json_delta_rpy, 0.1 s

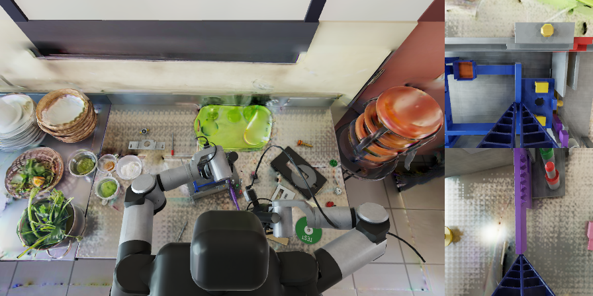R 236 -103 49, 25 43 -87, 32 -88 -35, 0. L 420 18 49, 23 9 -97, 33 -94 -1, 7. Camera 44 -2 1171, 41 -2 -91, 0 -100 2

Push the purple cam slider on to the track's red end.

{"right": {"position": {"x": 2.4, "y": 1.4, "z": -0.8}}, "left": {"grip": 0.00}}
